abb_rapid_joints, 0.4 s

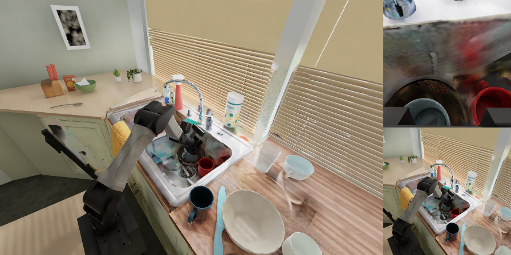R joints 24 153 91 15 24 23, 527 177 -83, 74 -12 -67, -15 -99 1, 34. Camera 47 -316 611, 53 60 -59, 77 -64 5
MoveAbsJ [24.0,152.9,90.7,15.1,23.9,22.8], vmax, fine, tool0;
g_MoveTo 34.2;

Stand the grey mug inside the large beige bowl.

MoveAbsJ [23.4,155.7,93.1,14.6,22.0,21.4], vmax, fine, tool0;
g_MoveTo 33.8;
